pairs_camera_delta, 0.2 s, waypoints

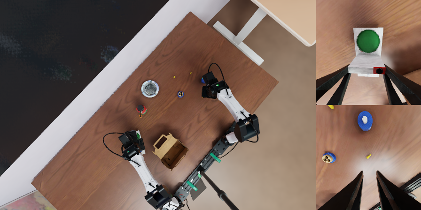R 312 -69 1253, 3 7 100, 99 11 -4, 30. L -137 244 1232, -3 4 100, 96 -26 4, 64. Camera 1345, -1 -13 -99

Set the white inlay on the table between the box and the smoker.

R: position x=+0 y=+0 z=+0 grip=-1 | L: position x=+29 y=-32 z=-12 rotation rx=+2.6 ry=+2.6 rz=+26.2 grip=-11
